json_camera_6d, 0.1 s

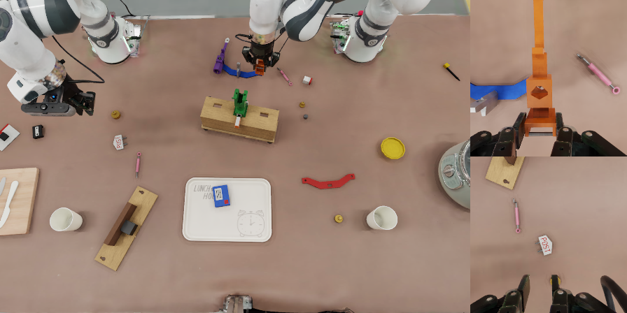R -457 -140 893, 2 33 94, -100 1 2, 26. L 97 -342 1132, 3 33 94, 97 21 -10, 34. Camera 1050, -2 -33 -94
{"right": {"position": [-0.457, -0.140, 0.893], "rotation": [0.001, 0.944, -0.331, -1.000, 0.008, 0.019], "gripper": 0.026}, "left": {"position": [0.097, -0.342, 1.132], "rotation": [0.235, -0.921, 0.311, 0.972, 0.213, -0.103], "gripper": 0.034}}

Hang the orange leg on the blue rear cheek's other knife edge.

{"right": {"position": [-0.457, -0.140, 0.893], "rotation": [0.001, 0.944, -0.330, -1.000, 0.008, 0.018], "gripper": 0.026}, "left": {"position": [0.094, -0.340, 1.139], "rotation": [0.235, -0.919, 0.317, 0.972, 0.216, -0.095], "gripper": 0.000}}
